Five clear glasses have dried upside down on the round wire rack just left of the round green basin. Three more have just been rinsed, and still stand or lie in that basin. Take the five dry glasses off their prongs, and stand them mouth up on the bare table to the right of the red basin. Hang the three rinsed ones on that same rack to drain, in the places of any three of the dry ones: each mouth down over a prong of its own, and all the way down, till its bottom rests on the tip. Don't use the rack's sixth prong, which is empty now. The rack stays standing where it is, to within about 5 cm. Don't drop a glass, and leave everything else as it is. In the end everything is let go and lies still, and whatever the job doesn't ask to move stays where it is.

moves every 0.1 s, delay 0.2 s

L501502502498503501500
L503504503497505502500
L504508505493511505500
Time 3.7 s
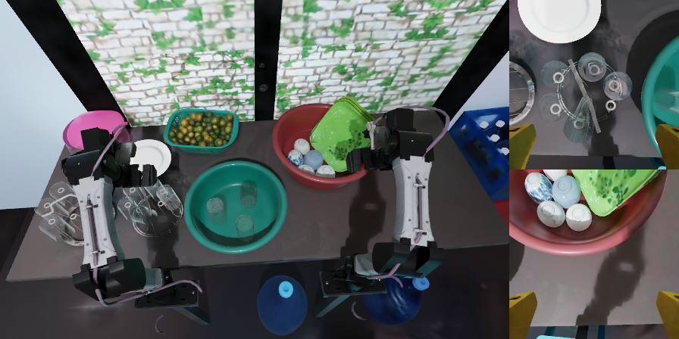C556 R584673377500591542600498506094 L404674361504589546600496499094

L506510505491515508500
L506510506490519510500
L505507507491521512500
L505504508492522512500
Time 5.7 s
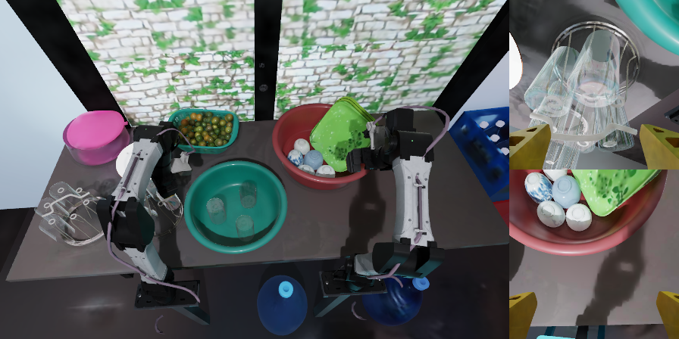C556 R584673377500591542600498506094 L415698370477597489551503414069

L499505505494512506500
L499504504494511506500
L499505504493511506500
L499506504493511506500
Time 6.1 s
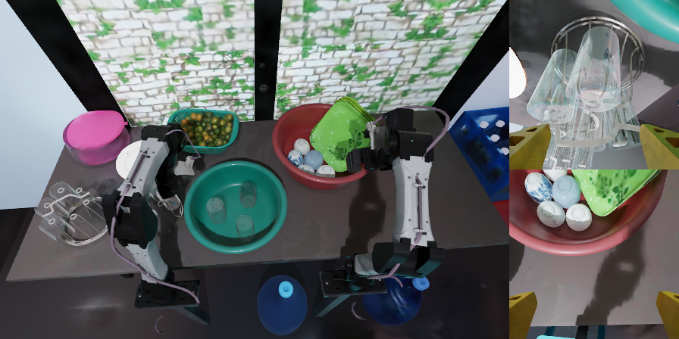C556 R584673377500591542600498506094 L415700371470594486540499408069

L499504503495509505500
L499501502497506503500
L499500501498503502500
hold
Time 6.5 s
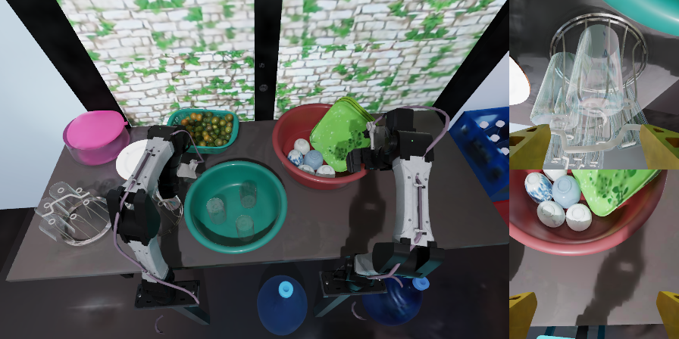C556 R584673377500591542600498506094 L415702372464592484531496405069

hold
hold
hold
hold
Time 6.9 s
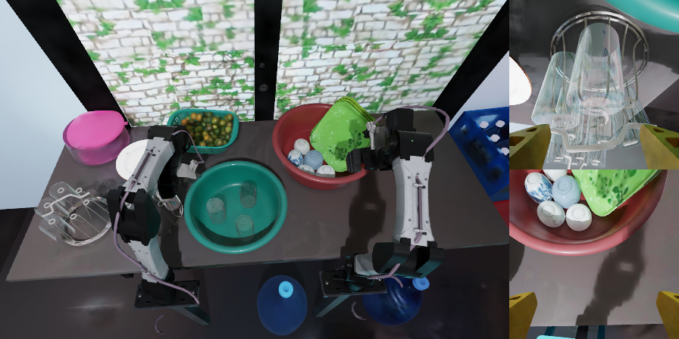C556 R584673377500591542600498506094 L415702372464592484530495405069

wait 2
L500499502
L498512502501501494506
L496522503502502490506
L496526499500502488500
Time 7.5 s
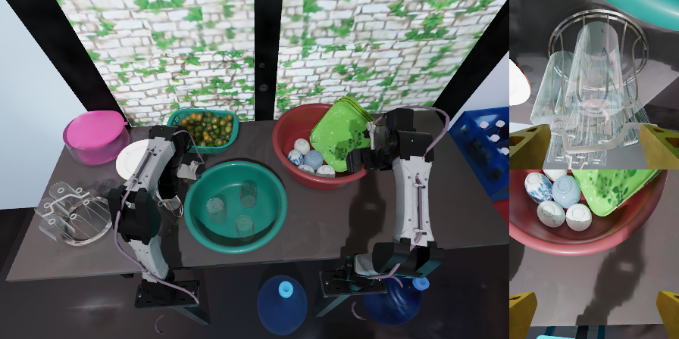C556 R584673377500591542600498506094 L415703372463591483529494404070

L496521492498501491500
L500516493500501493500
L501513493501500495500
L500509494501499496500
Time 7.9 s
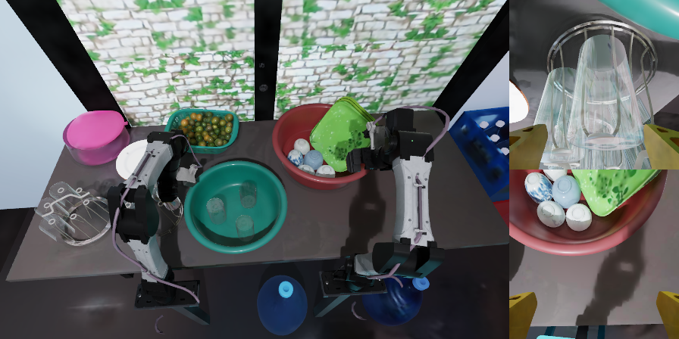C556 R584673377500591542600498506094 L413711374467593483526491404074

L500506494502499496500
L499505496502499497500
L499506495502499497500
L499505495502498497500
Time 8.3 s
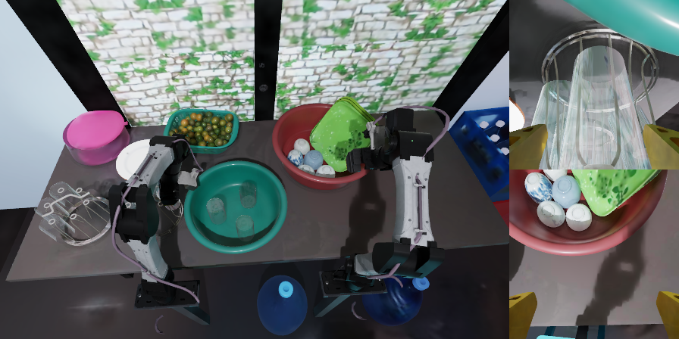C556 R584673377500591542600498506094 L414716373468593482524489404074

L499506495501498497500
L499503496502498497500
L499501496502498497500
L499500496502498497500
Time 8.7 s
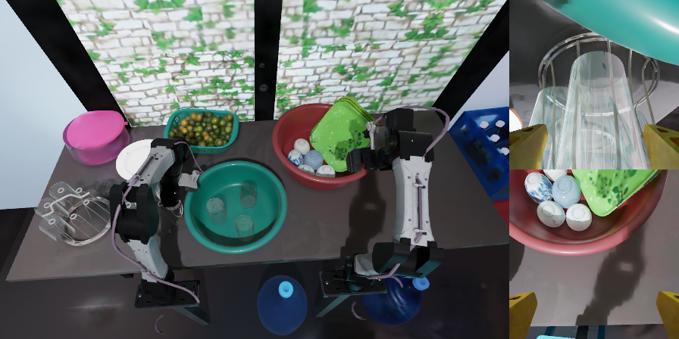C556 R584673377500591542600498506094 L414718373468593482524489403074

L499499496502498497500
L499499496502498497500
L499499496502498497500
L499498496502498498500
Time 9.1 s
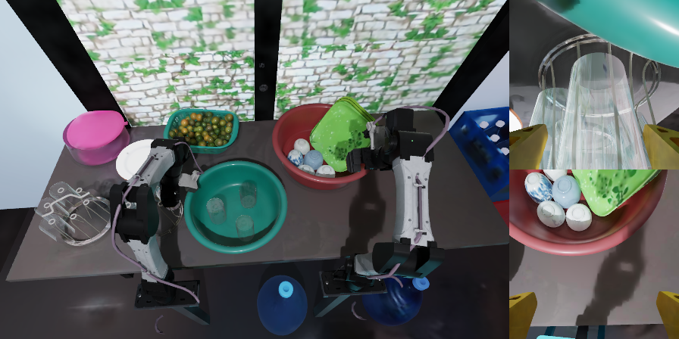C556 R584673376500591542600498506094 L414719373468593482524489404074

L499497498
L499498499
hold
hold
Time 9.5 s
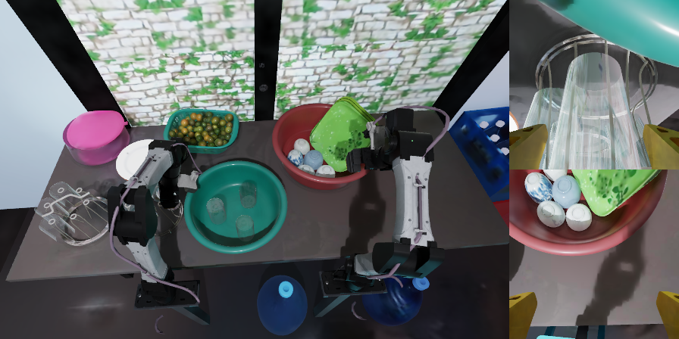C556 R584673376500591542600498506094 L413718372471594483525490404074

hold
R495503502499501503500 L500500500500500500460
R490505505498502506500 L500500500500500500460
R481510508496505512500 L499499500500500501460
